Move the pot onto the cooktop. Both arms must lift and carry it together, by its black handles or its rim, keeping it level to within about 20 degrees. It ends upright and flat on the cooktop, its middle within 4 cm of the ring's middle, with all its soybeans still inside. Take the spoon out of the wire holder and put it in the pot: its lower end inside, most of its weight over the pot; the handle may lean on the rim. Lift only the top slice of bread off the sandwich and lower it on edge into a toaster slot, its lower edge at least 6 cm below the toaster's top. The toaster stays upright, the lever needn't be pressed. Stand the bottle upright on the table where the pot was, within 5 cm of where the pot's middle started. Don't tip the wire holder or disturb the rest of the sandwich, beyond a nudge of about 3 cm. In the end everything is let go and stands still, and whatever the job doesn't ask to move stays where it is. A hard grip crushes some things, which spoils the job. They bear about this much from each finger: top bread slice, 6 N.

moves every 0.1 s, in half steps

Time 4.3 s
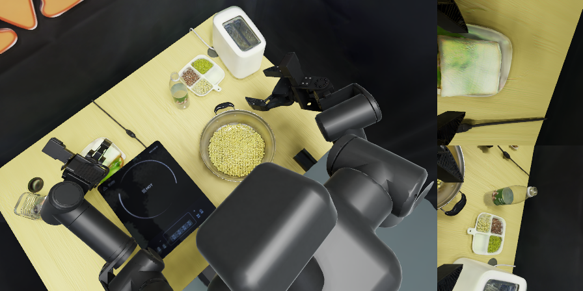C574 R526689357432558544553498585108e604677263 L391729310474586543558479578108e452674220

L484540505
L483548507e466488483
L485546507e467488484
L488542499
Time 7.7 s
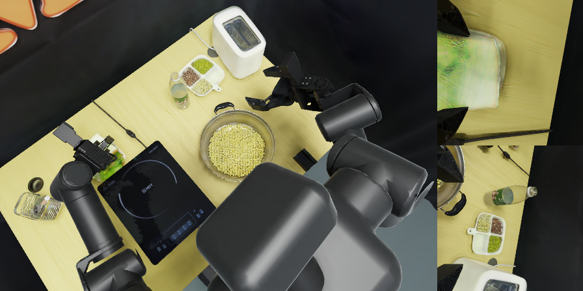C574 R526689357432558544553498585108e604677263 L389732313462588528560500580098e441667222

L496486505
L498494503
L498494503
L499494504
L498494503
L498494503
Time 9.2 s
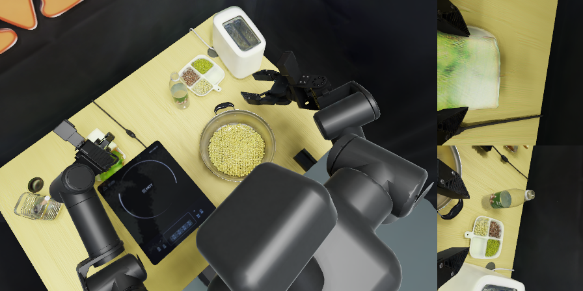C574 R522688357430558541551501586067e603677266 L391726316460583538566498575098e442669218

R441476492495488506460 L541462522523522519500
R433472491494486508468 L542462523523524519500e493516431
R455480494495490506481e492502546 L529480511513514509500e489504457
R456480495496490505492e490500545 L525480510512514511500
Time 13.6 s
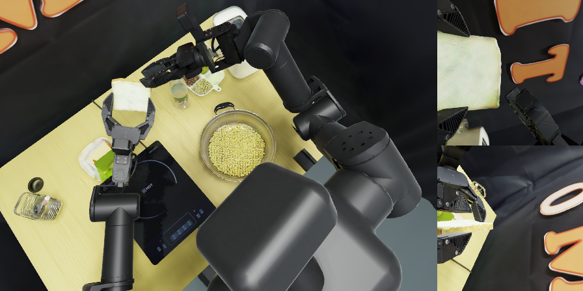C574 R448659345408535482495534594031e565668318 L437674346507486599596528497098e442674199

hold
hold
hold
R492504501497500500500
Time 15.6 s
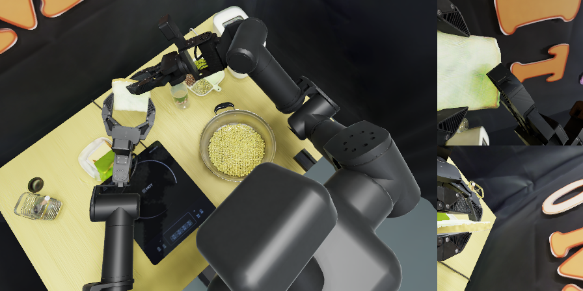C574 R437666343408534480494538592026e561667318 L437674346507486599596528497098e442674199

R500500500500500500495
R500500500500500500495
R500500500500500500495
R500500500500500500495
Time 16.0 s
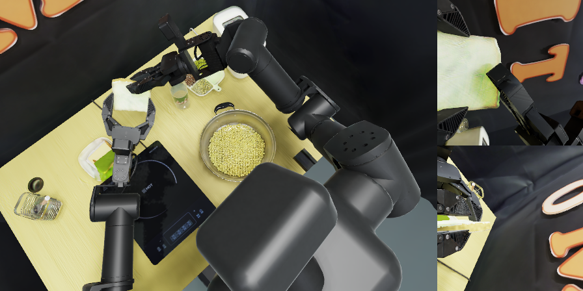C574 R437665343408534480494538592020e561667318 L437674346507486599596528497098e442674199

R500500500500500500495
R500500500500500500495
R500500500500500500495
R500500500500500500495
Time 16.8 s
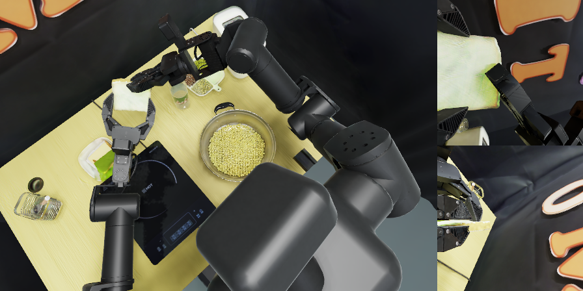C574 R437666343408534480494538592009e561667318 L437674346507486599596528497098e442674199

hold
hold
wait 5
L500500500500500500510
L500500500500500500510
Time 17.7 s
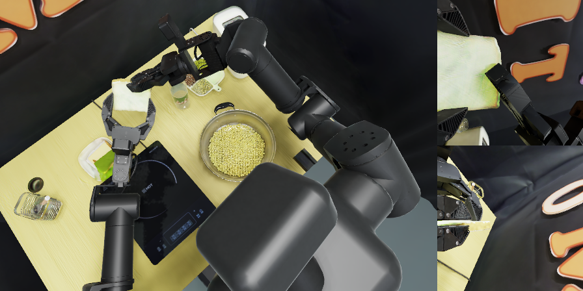C574 R437666343408534480494538592009e561667318 L437674346507486599596528497102e442674199

L500500500500500500509
hold
hold
hold
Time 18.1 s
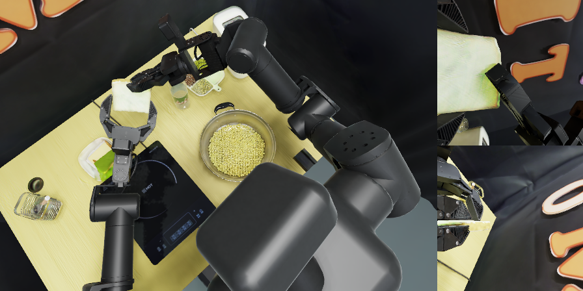C574 R437666343408534480494538592009e561667318 L437674346507486599596528497108e442674198

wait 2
L497502493
L498502486
R502500501 L497504466497500498500
R505500504500502500500 L498504449495498496500
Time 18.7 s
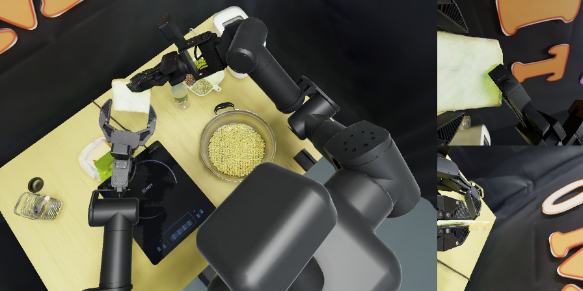C574 R438666343408534481495538592009e562667318 L436675341507487599596527496108e441673194

R520496520502510497500 L501514437487492491500
R537490534505514494500 L515520432481490486500
R547482544505518494500 L532520446481492486500
R552482550504520491500 L537522465482492487500
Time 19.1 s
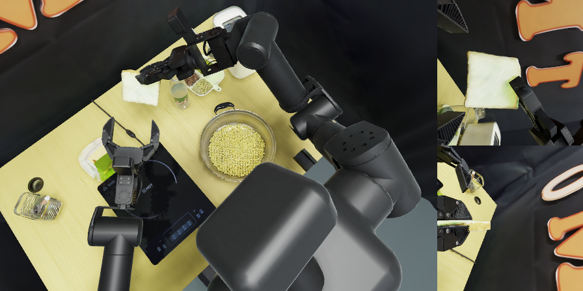C574 R445664350409540492507535593009e563667318 L439680330499500600598518501108e441671181

R552482548503520492500e517494507 L539522474483492485500e518506471
R550478546505520494500e519494509 L542522476483492485500e522508476
R556484553506522492500 L542522479483490485500
R554482552506522492500 L545520483483492485500
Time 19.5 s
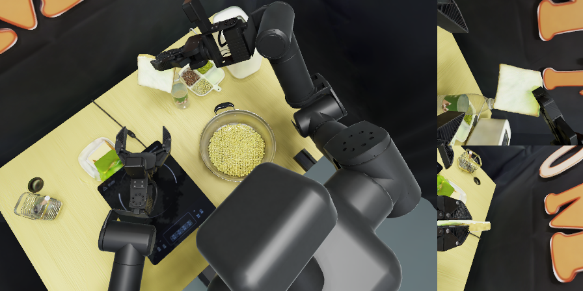C574 R456662360411546507523531592009e566666319 L446685325493513599599509506108e444672176

R554488549503522492500 L546522481483492485500
R552490550505520494500e516494509 L546522481482492487500
R551494549505520494500e529488514 L547522482482492487500
R557508554504522491500 L547520482483492485500
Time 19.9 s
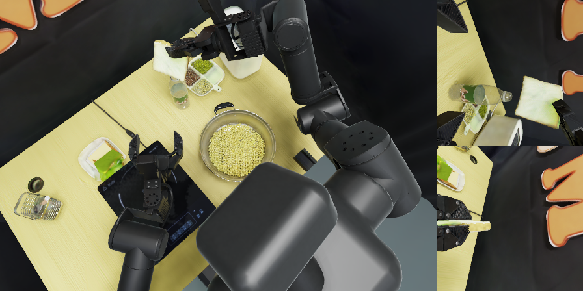C574 R467660370416550522539526588009e568666320 L454691321488527595599501512108e447675176

R557514551504522491500 L547522482483492485500
R555516550504522491500 L545522483483492485500
R554516549504520491500e534494505 L543520482483492485500e547526514
R556518548504520491500e536494504 L543520482483490485500e553528516
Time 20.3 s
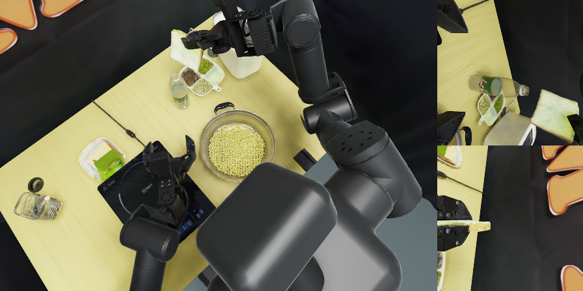C574 R477663380424554536553520582009e572666320 L462697318485541590598494519108e454679178

R557520551504522488500 L543520482483490485500
R533514529502512494500 L526510492491496491500
R530510527502512497500e536490504 L524510490491494491500
R547514541504518491500e547486507 L532520483484490488500
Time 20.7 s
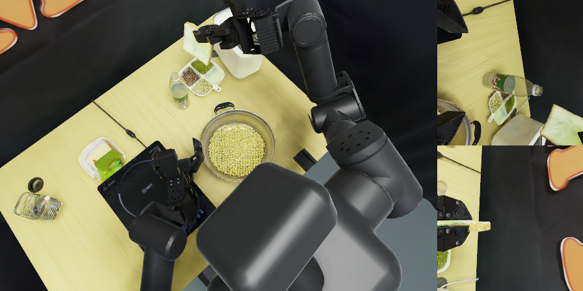C574 R486665388432557546564515576009e577665320 L468701314483551584596489526108e461682181

R558524549504520488500 L547524482483492485500
R532514528502512494500 L526510492491496491500
R534514527502514494500 L528518488489494492500
R545514540503518492500e543482506 L533528482485490489500
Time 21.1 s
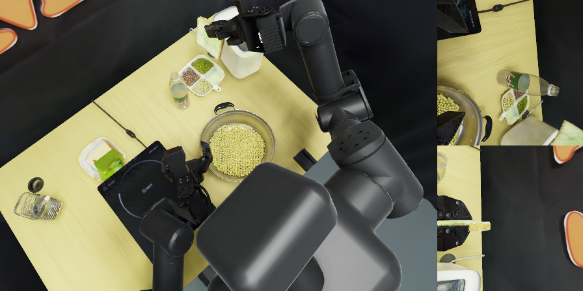C574 R494668395441559554572510568009e582663321 L474705312482560578593485532108e470685184

R553518546504520491500e553476509 L549536481483492485500
R539518528501512491500 L529524487490496490500
R528516520502508494500 L525520489491496491500
R528512526502510494500e526484504 L525526486489494492500e505502506
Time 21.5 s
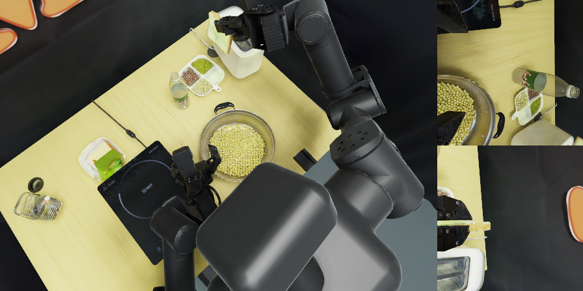C574 R501671402449561561579505561009e588661322 L480710308483567572591482538108e477686186

R530512527502512494500e528482506 L531526488489496492500e498500506
R526512522502510494500 L520520492492496494500
R519512514501508496500 L516514495494496495500
R515508513501506498500 L516510495496498495500
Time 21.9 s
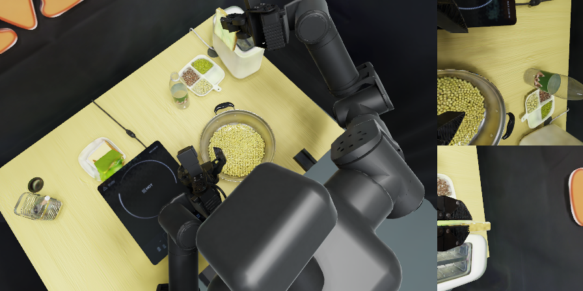C574 R506672406455561565583502556009e591658322 L484714307484572568589481542108e478686187

R512506511501504498500e515490503 L515510496497500498500e482498501
R511504508e516488505 L512510497497498498500e473498503
R511506508501504496500 L507508497
R510506507 L510506497497500498500
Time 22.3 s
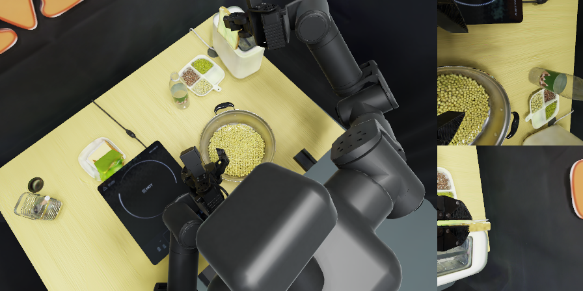C574 R508673408458562566585500553009e593657323 L486716306484574566588480543108e476686187

R507504507501504498500 L508506496
R507502507 L507506497497498498500e485498504
R505502504 L504504498e483498503
hold
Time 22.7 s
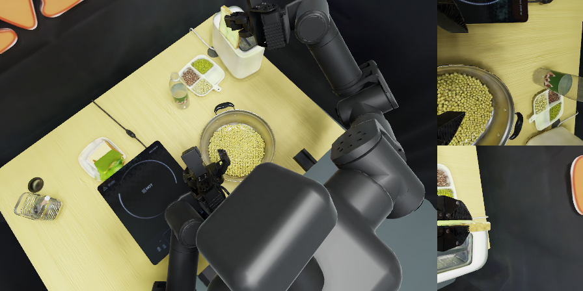C574 R509673409459562567585499552009e593657323 L488717305485575564587480544108e474686188

hold
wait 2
R506502512
R512502521
R526506539500504500500
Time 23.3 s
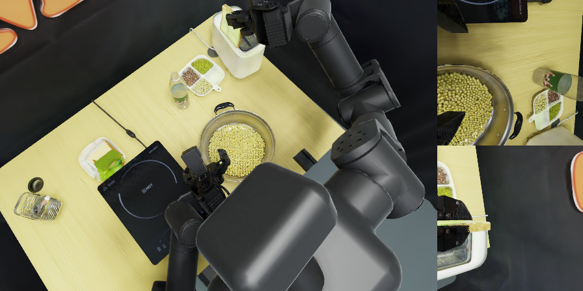C574 R511674412459561567585500552009e594656323 L488717305485575564587480544108e474686188

R532506551
R528516543
R519526529
R509550509
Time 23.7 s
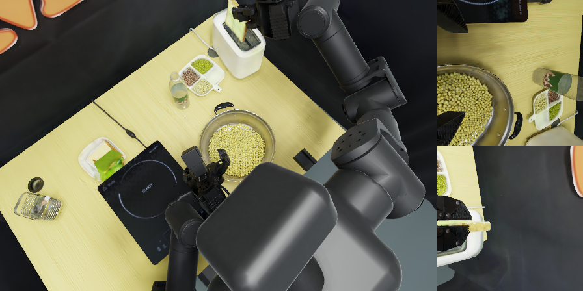C574 R516677420460561568586500551009e596654323 L488717305485575564587480544108e474686188

R504564501
R499576494
R497574493
R499556492
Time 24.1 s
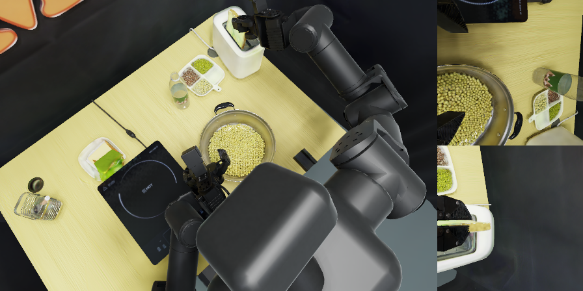C574 R516690420460561568586500551009e598657320 L488717305485575564587480544108e474686188

R499544494
R498538496
R499540494
R498532496e491514491
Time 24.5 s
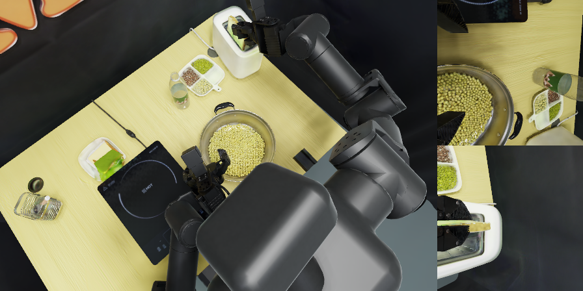C574 R516696420460561568586499551009e598659318 L488717305485575564587480544108e474686188

R498526496e490514493
R496518495
R500514497
R498514499
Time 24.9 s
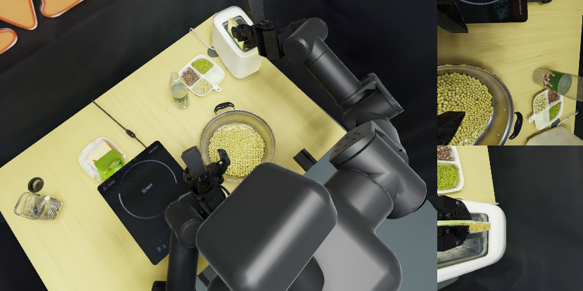C574 R516699420460561568586500551009e597660317 L488717305485575564587480544108e474686188

R497518498
R498518496
R498516496
R498510496
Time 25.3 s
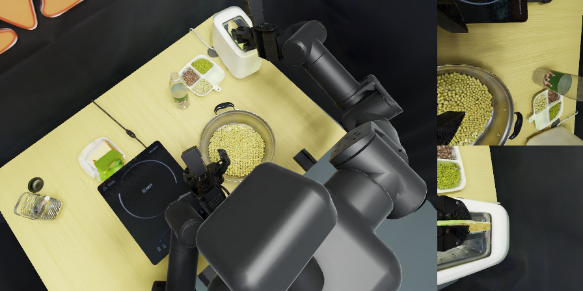C574 R516702420460561568586500551009e597661317 L488717305485575564587480544108e474686188

R498506496
R497504498
R497502498
R497502498
R497502498
R497502498
hold
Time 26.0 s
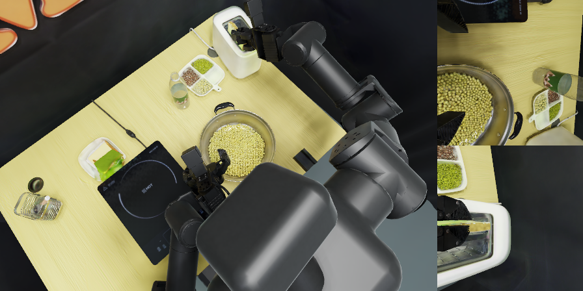C574 R516702419460562568586500551009e597661317 L488717305485575564587480544108e474686188

hold
hold
hold
R500498500500502500515
R500498500500502500516
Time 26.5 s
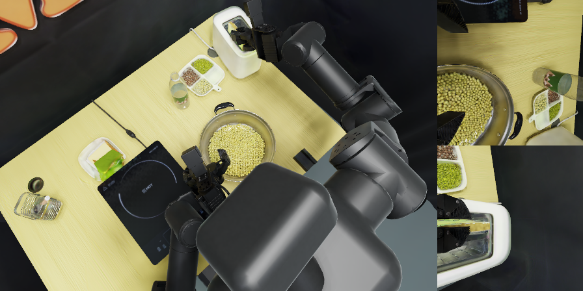C574 R516702419460561568586500550015e597661317 L488717305485575564587480544108e474686188

R498498499500500500512
R500500500500500500505
hold
hold
hold
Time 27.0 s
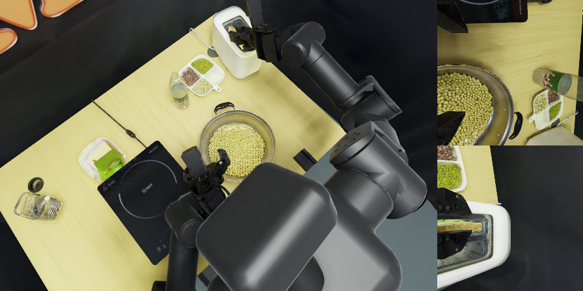C574 R516702419460561568586500550023e597661316 L488717305485575564587480544108e474686188

R504492495 L500500500500500500460
R506486492 L500500500500500500460
R513470482 L500500500500500500460
R520460472 L500500500500500500466e480498500
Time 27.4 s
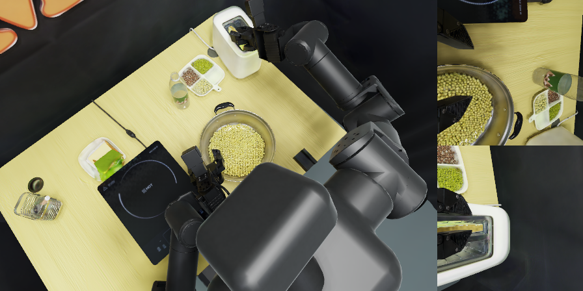C574 R517698416460562568586500550023e599661315 L488717305485575564587480544068e474686188

R525466456497500500500 L500500500500500500483e476496502
R526482440494500501500 L499500502500502500491
R522494456
R520506452496502499532
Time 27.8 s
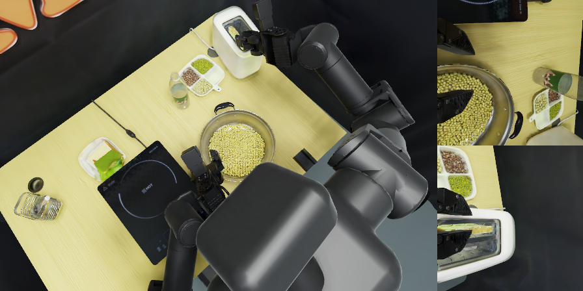C574 R520694408460563567586502551023e604662311 L488717305485575564588480544056e471685188

R522514439494502501532
R523516428493500503524
R527518428492502501509e517526443 Le480496500
R526518430492502501500e513526441 Le480496500
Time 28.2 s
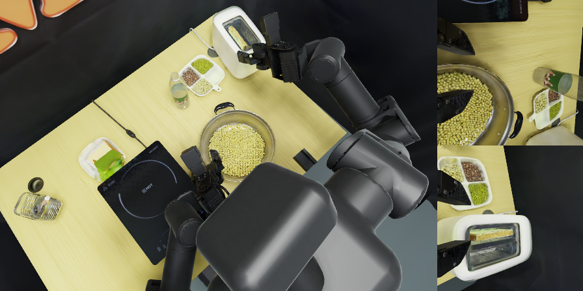C574 R525697393460566564587505549054e608666301 L488717305486575564588479544056e470685188

R523516430492502504500
R517510456
R518512454494502501500
R521512441492502501500
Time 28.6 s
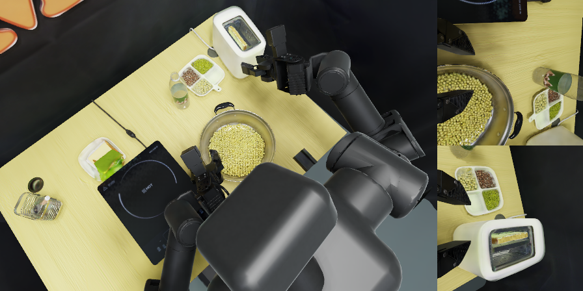C574 R528698384459567562587508548055e611668293 L487717305485575565588479544055e469685188

R524518429492502501500
R518512459
R517512456494500501500 Le486496499
R522512442493502503500 Le484496501
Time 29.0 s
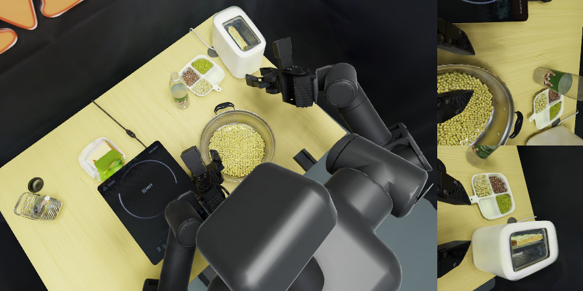C574 R532700372459570559587512547055e614669283 L488717305486575564588479544055e468685189

R526518427492502501500
R517514456
R518516459496502499500
R520520445494502501500
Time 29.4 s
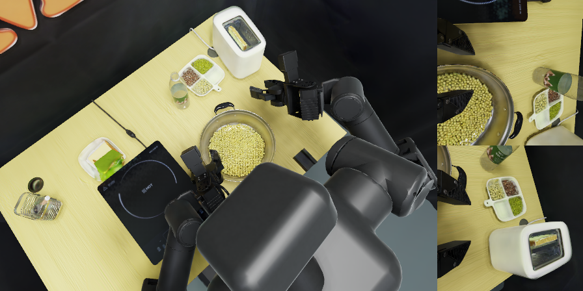C574 R535703361459572556588514546055e617668273 L488717305486575565588479544055e467684189

R523526430493502503500
R518518459
R517522456496500499500
R519526447496500502500
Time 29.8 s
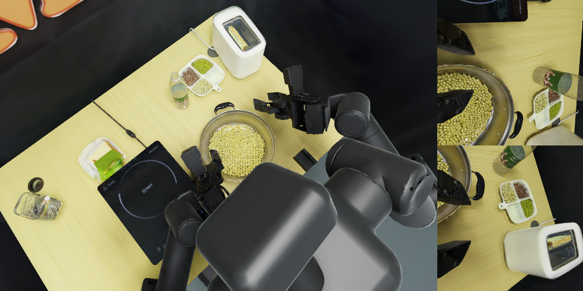C574 R539707352458572555588516545055e620665261 L488717305486575565588479544055e467684189

R522534432493502503500
R517524453493502500500
R512520459e527462473
R513518462497500500500e533454475 Le487498501
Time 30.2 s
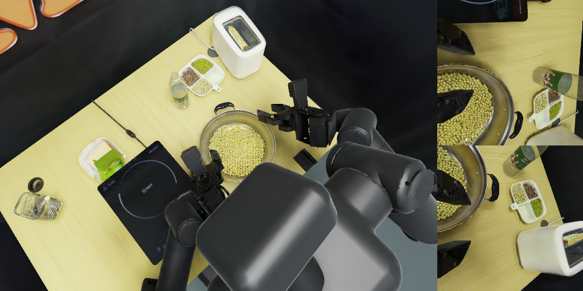C574 R542711343458573554588519544055e623660251 L488717305486575564588479544055e467684189

R514526453 Le487496501
R511520464496500499500
R507514470
R505510479e524466500
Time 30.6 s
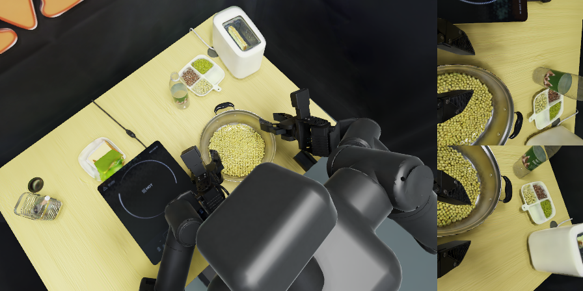C574 R543714337458574552588519543055e626654246 L488717305486575565588479544055e465684189

R506508482e529464508
R507512480496498499500
R506510485
R504508488
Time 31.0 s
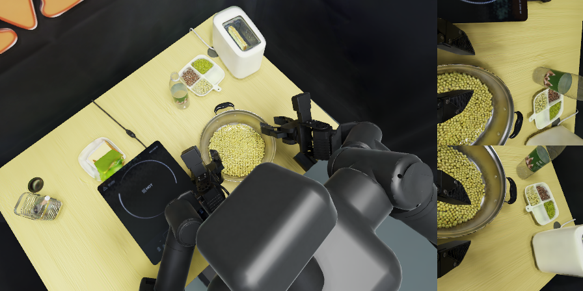C574 R544715334457575551588520544055e629649246 L488717305486575565588479544055e465684189

R505508489e514478505
R502508487e517476507
R504508488
R502504494
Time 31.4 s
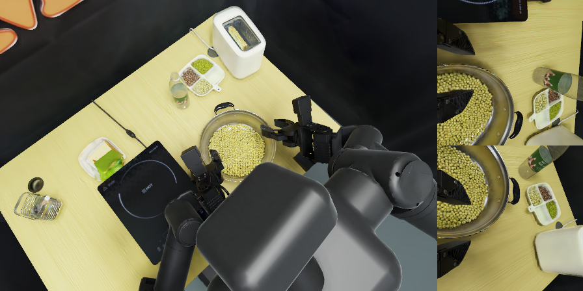C574 R545716333457575551588520543055e631646247 L488717305486575565588479544055e465684189

R503502500
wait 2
R500508500 L500508500
R500516500 L500516500
R500532497 L501532498
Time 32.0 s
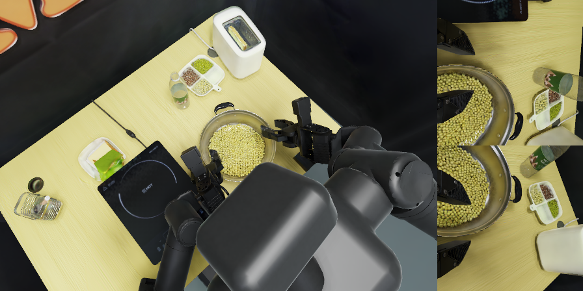C574 R545719333458575551588520544055e631646247 L487719306485575565588479544055e465684189

R501544498 L502544497
R501552496e497510510 L505552494
R500552497e497512510 L504552495
R498540496 L504540495
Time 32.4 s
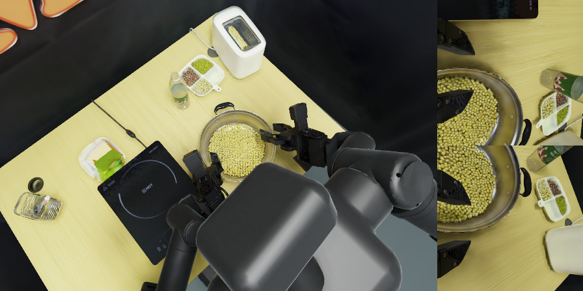C574 R546728333458575551588520543055e630648248 L487728306485575565588479544055e465684187

R497526498 L504528495
R497512500499500502460 L502514497500500500460
R498504499499500502460 L502506497500500500460
R499500502500500500460 L501502498500500500460
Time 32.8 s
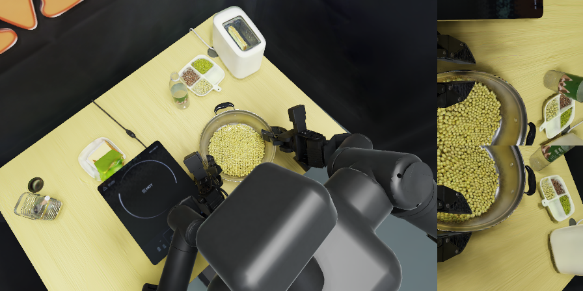C574 R545731332457575551588521543022e630649248 L487730305485575565588480544022e465684186

R499498502500500500472 L503502500500500500472
R500498500500500500485 L503502500500500500485
R498498499500500500491 L501502498500500500491
R497498500500500500491 L501502498500500500491
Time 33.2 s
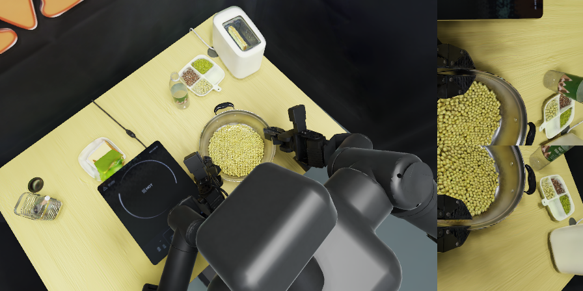C574 R545731332458575551588520543010e630649248 L487730305485575565588479544010e466684186

R497498500500500500491 L501502498500500500491
R498496499 L503498500
R500494500 L503494500
R500482500 L501482498
